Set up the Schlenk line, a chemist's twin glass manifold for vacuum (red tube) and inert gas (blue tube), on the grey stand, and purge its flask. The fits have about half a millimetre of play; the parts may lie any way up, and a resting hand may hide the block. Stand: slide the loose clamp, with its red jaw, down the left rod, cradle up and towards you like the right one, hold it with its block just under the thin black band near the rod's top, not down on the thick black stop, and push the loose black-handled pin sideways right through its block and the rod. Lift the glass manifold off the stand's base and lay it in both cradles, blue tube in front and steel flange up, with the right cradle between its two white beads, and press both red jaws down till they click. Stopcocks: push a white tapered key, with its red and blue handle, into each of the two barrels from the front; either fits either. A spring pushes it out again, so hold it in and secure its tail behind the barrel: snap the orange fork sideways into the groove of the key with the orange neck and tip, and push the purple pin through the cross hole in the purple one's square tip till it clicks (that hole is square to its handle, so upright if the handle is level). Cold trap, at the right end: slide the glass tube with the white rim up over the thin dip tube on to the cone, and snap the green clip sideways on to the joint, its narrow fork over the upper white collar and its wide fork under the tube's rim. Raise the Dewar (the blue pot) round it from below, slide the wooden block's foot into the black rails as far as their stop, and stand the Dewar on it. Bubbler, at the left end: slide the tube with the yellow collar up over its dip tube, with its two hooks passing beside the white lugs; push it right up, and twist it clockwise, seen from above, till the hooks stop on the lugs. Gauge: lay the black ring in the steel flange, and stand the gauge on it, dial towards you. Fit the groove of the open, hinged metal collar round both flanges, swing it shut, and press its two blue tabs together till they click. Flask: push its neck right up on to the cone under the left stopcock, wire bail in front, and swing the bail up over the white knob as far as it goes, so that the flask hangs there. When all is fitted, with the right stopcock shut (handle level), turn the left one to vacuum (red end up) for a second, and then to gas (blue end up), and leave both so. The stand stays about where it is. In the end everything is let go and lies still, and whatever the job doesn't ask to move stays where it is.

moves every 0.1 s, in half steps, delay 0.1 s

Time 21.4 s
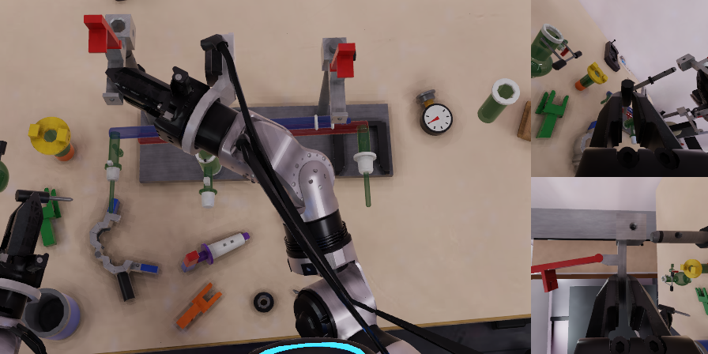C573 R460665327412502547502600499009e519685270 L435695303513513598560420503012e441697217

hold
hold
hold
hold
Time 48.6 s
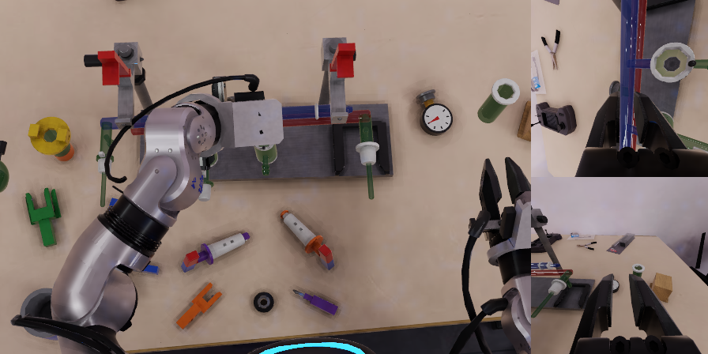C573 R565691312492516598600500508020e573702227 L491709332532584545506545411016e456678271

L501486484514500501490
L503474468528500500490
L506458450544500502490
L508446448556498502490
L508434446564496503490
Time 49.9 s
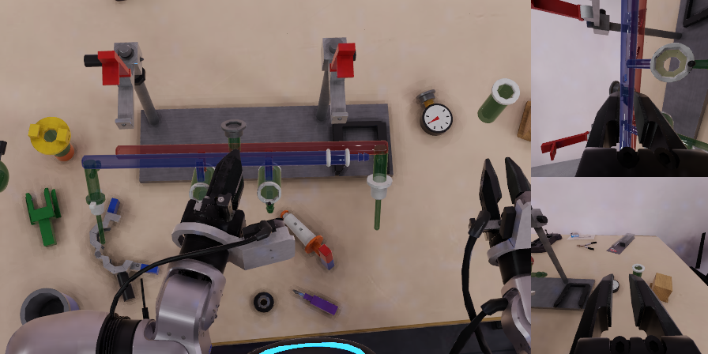C573 R565691312492516598600500508020e573702227 L492685311527513595503599485016e444688257

L496420476578494504490
L498428478572496502490
L497438482566498503490
L499448486554498502490
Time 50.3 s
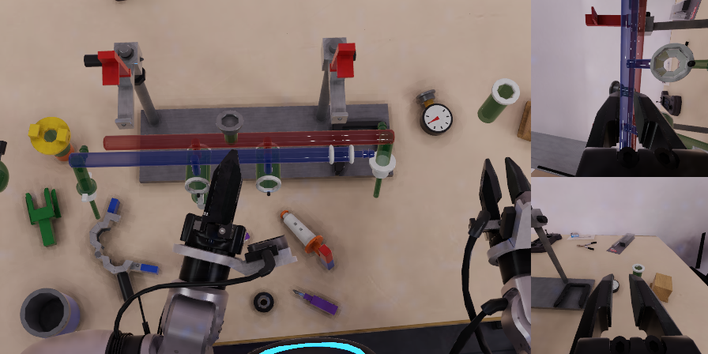C573 R565691312492516598600500508020e573702227 L492673309525473593499596528016e445693254

L499460490544498502490e503516484
L497474492530498498490e505516486
L494478494524498500490
L494484494516498499490
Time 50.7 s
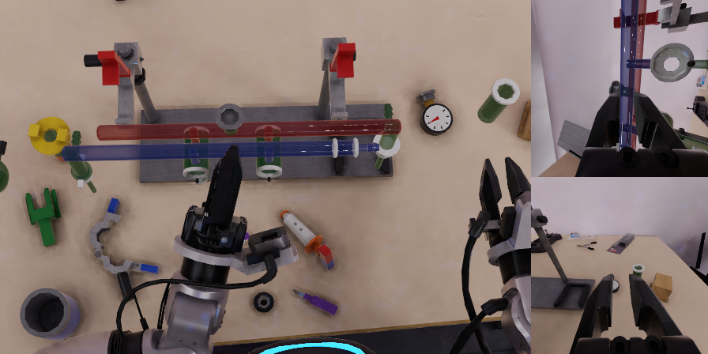C573 R565691312492516598600500508020e573702227 L492668308525457586498589545016e445694252

L496494494508500499490
L496498494
L497498492
L497498492
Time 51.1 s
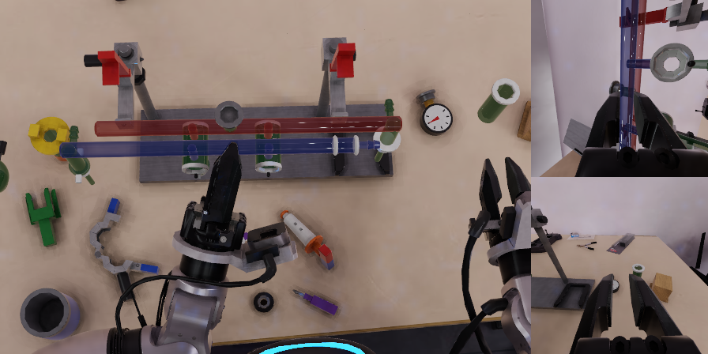C573 R565691312492516598600500508020e573702227 L492667309526453585498587549016e445694252

L497498492
L497496492
L498498494
hold
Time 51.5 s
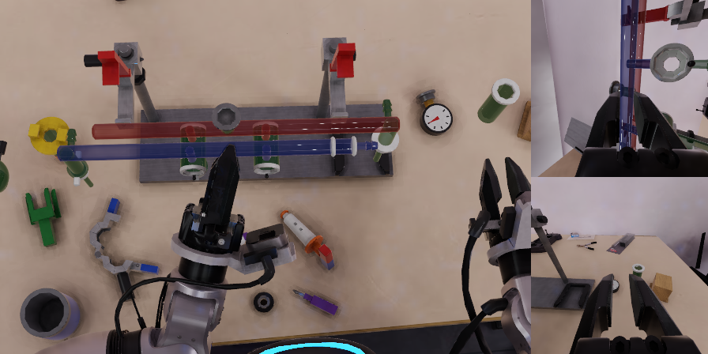C573 R565691312492516598600500508020e573702227 L492666308525452584498587550016e445695252

hold
hold
L502504520
L503506540
L501510540
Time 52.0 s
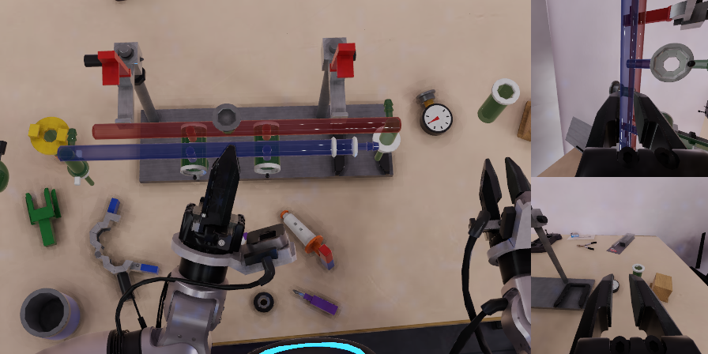C573 R565691312492516598600500508020e573702227 L493666310526451583499586551016e445695252

L497510540
L497506538
L499504540
L498504530
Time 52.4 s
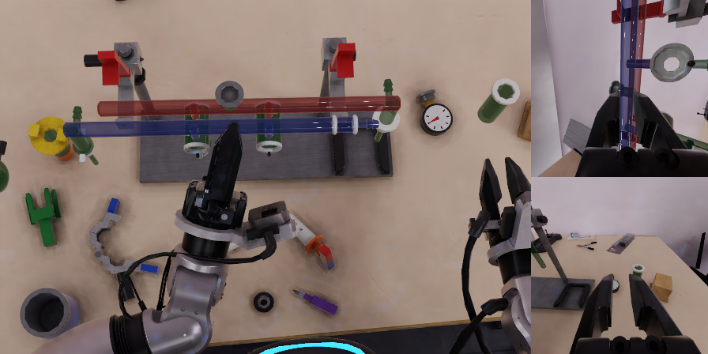C573 R565691312492516598600500508020e573702227 L492668316525452584499586550016e447694254

L498504524
L496502520502500500490
L496502522
L496502522
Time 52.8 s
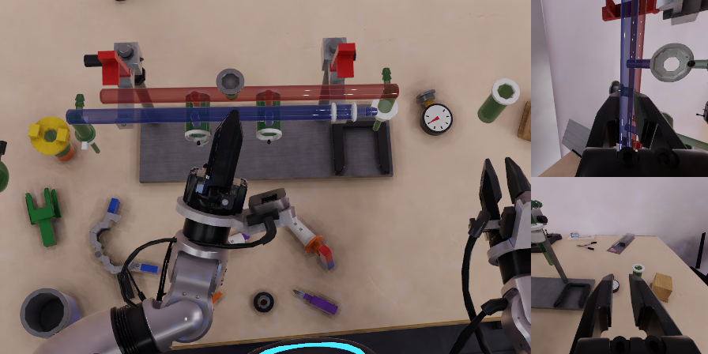C573 R565691312492516598600500508020e573702227 L492669319526452584498586551016e448694255

L498502522
L498500522
L497498516
L495496510
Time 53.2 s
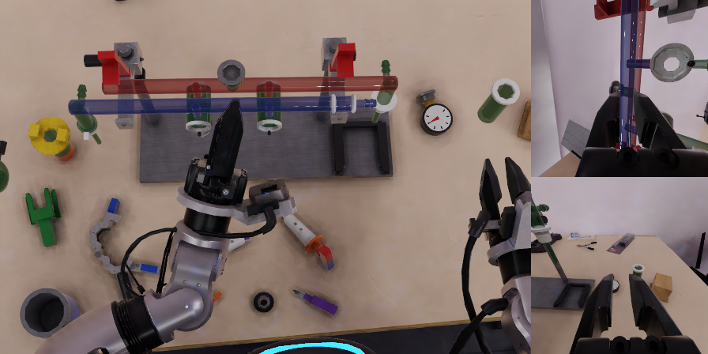C573 R565691312492516598600500508020e573702227 L493670322526452584498586551016e449695256

L496496506
L498496506
L496496506
L496496506
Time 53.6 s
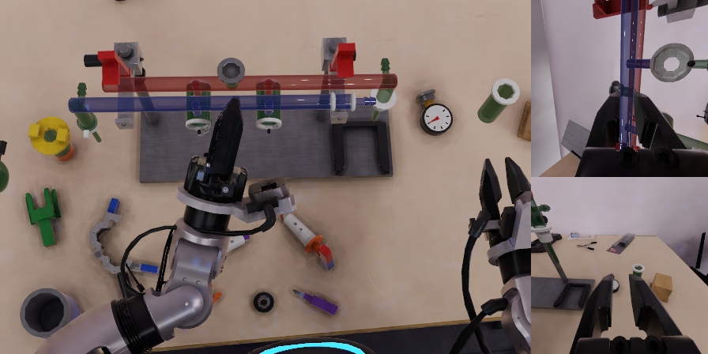C573 R565691312492516598600500508020e573702227 L492670322526452584498586551016e449694256

L498496504
L498496502
hold
hold
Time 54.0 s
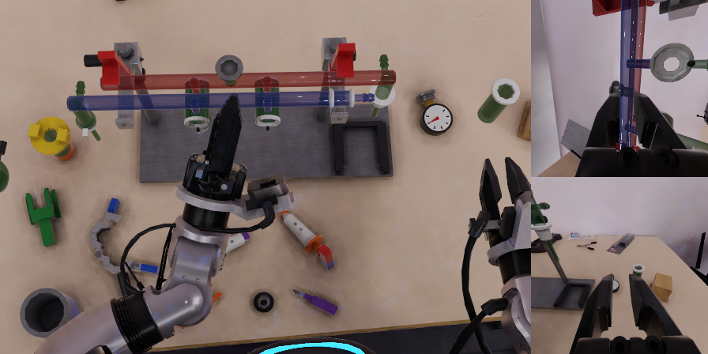C573 R565691312492516598600500508020e573702227 L492670323525451584498586551016e449694256

hold
L500504500
L500510500
L500514500
L500520500
L502520500
L502520500
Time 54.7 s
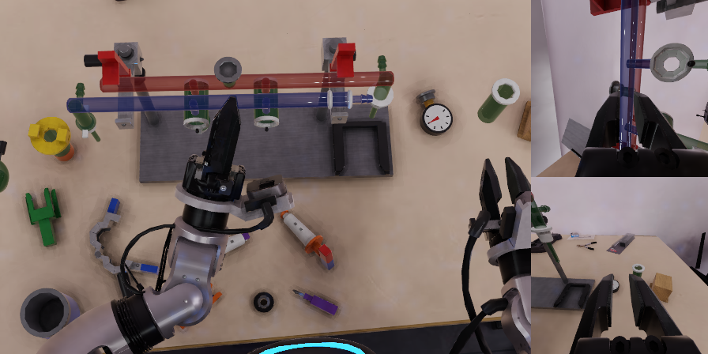C573 R565691312492516598600500508020e573702227 L492671322525451583498586551016e449695256

L502522500
L502524500
L504518498
L504512498
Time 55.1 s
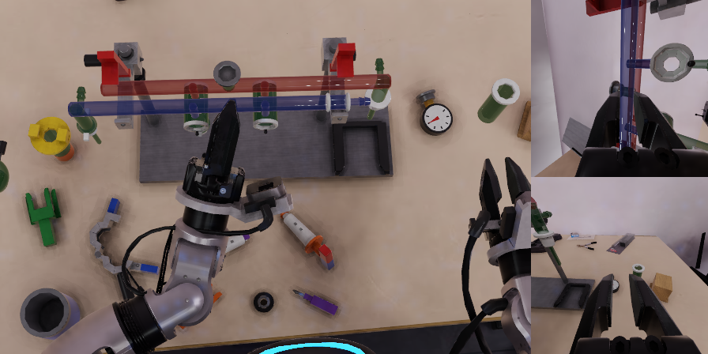C573 R565691312492516598600500508020e573702227 L492673322525450583498585552016e449696255

L504512500
L504512500
L504512500
L504512500
L504510500
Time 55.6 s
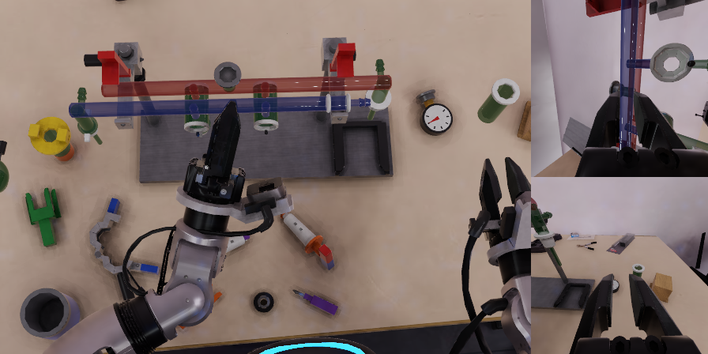C573 R565691312492516598600500508020e573702227 L492674322525450583499585552016e450696255

L502506500
hold
hold
L500502500500500500514
L500500500500500500514
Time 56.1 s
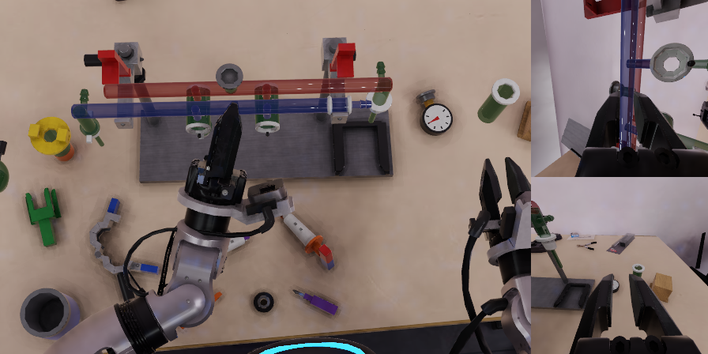C573 R565691312492516598600500508020e573702227 L492675322525451583499586551017e450696255

L500500500500500500511
L500506502
L500508502
L500506502
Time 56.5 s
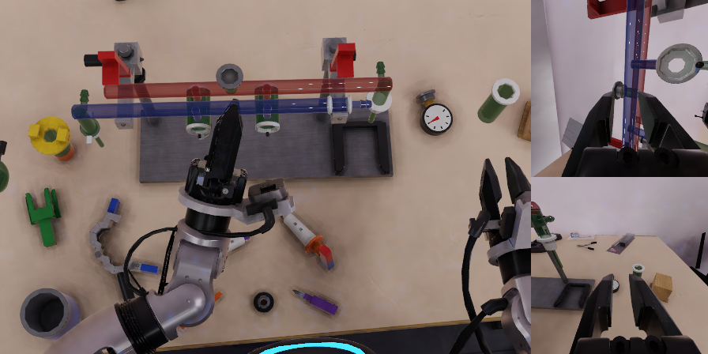C573 R565691312492516598600500508020e573702227 L492674322525450583499585552029e450696255

L500504500
L500504500
L500504500
hold
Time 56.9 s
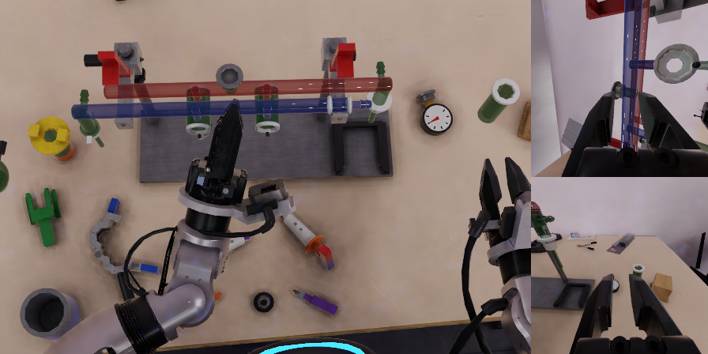C573 R565691312492516598600500508020e573702227 L492674322525450583499586552029e450696255

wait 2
L495510486
L492516473
L493514467
L498502478
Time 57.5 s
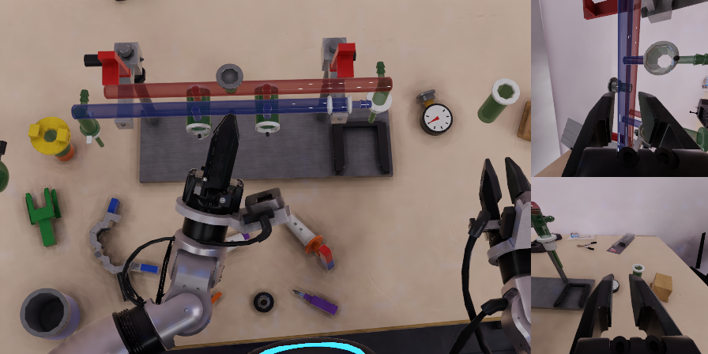C573 R565691312492516598600500508020e573702227 L491677319525451584498586551029e449697253

L497502482
L497504482
L495506482
L497504482
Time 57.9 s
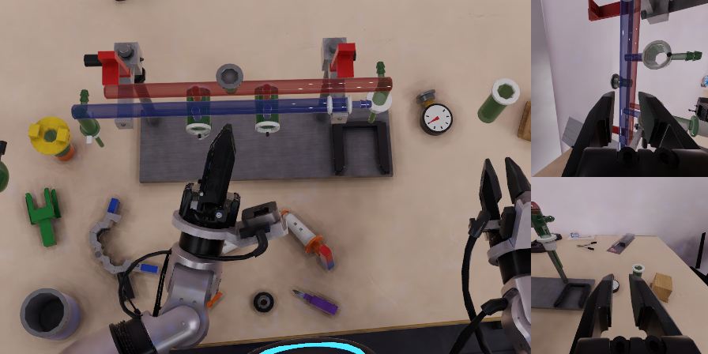C573 R565691312492516598600500508020e573702227 L490678317525451584498586551029e447698250

L497504484
L499504484
L499504484
L499502488
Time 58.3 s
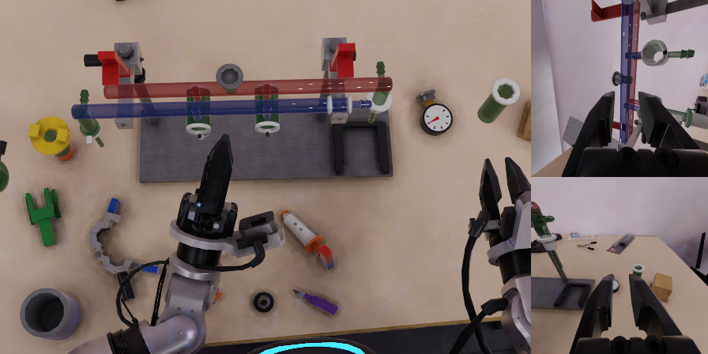C573 R565691312492516598600500508020e573702227 L489680314525451583498586551029e447698248

L500500494
hold
hold
hold
R483486511500488500480 L496472504495504492472
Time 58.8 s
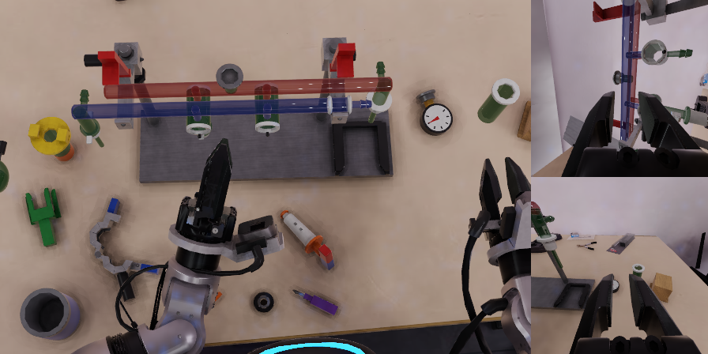C573 R565691312492516598600500508020e574701229 L489680313525450583498586551029e446698248

R466472521502476500480 L491444507489508485472
R439450539502456502493 L478416518478514472486
R422440550500446504500 L470408526469518463500
R413438553498440504500 L463408531461524455500
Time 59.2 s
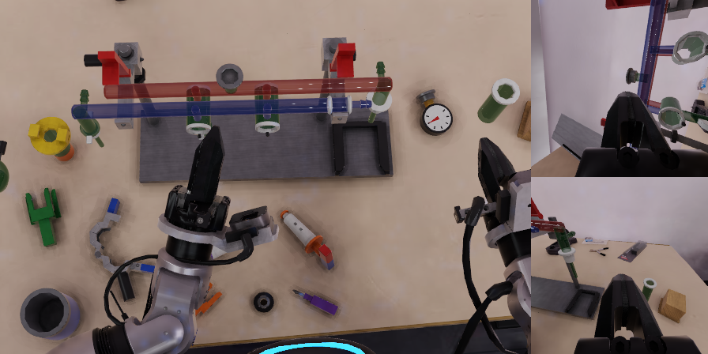C573 R555681318470512595595498530000e577697238 L486668316524456587512590542000e443693250

R416448549494442504500 L459412535458526450500
R416448551494440504500 L457428535456528446500
R413444555496438504500 L457444535456528446500
R419446556496440504500 L457458535458526448500
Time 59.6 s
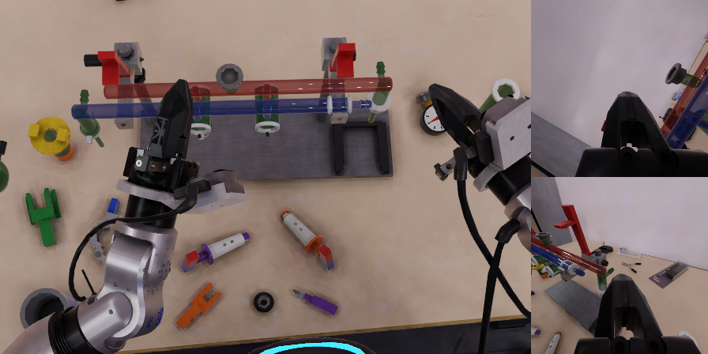C573 R538667327436510576576500565000e577685257 L479656322527473592544589514000e440687253

R425452556496444502500 L457464535460524451500
R438462549496452500500 L455466535460524451500
R446468546496458498500 L453468534458524448500
R467484532496474498500 L453470536454526448500
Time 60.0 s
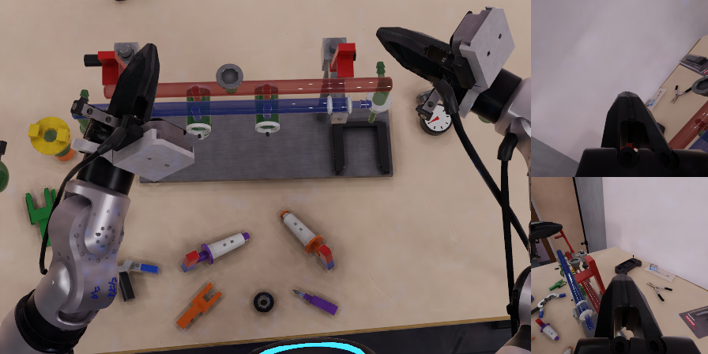C573 R526657335416508553554501584000e571674270 L473650328533485593565575489000e441684256

R484496521498486498500 L453472536452526446500
R495502508498494498500 L455488537452528446500
R494492502 L453502534452526446500
R496490500 L455520533456526448500
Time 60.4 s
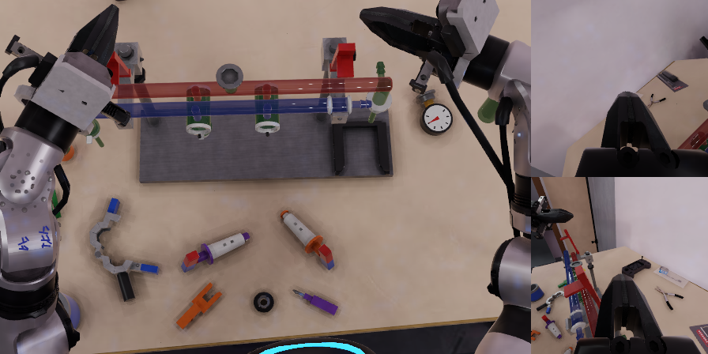C573 R523658338412510545546503589000e566668275 L464645335545500589581542459000e442676263

R494486498 L459528531458524450500
R494486498 L468536524467522459500
R494484498 L476538518474518468500
R494488498 L487538511484514479500
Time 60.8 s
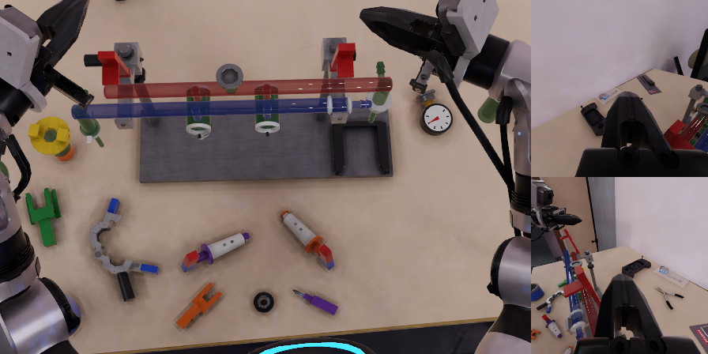C573 R523657338411510545546502589000e565668276 L458651339554506584583513446000e443671265

R496494500 L495528508491510485500
L504512502497508492500
L506500498500504496500
L506494498
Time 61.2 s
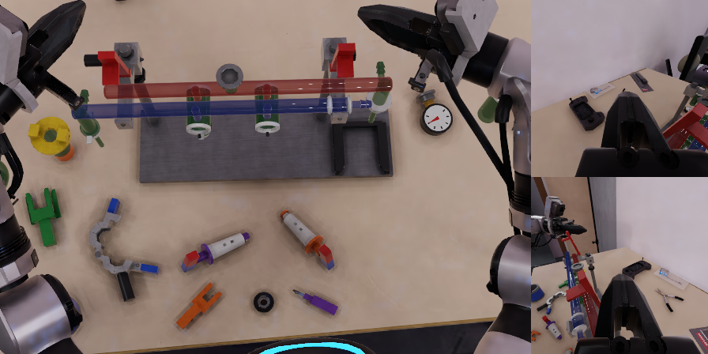C573 R523656338411509545545501589000e565667276 L456657341558507581582502442000e444670266

L508490497
L506490498
L506488498
L506490498
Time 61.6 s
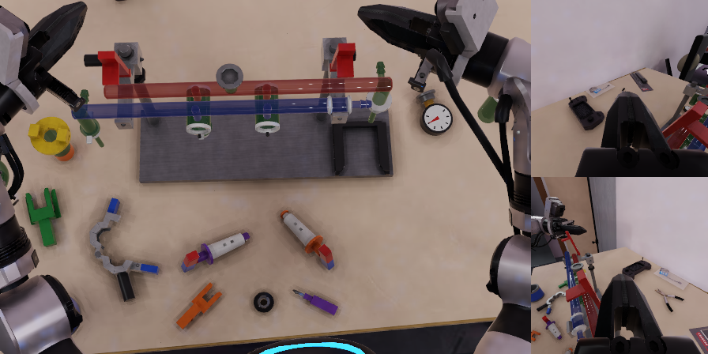C573 R523656338411510545545502589000e565667276 L456656341558507581581502442000e444670266

L504494498
hold
hold
hold
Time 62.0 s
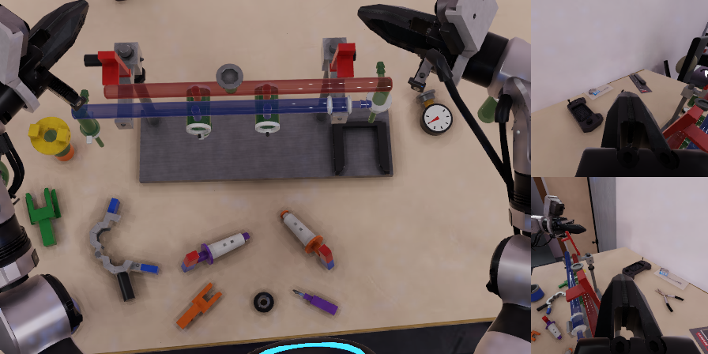C573 R523656338411509545545502589000e565667276 L457656341559506581581502441000e444670266

hold
R480500498502500498500 L522498500
R458502497 L544498500
R458502479502502496500 L547498484498502500500
R473506464498504496500 L535496467498502502500
R488502447496504494500 L518498451496502504500
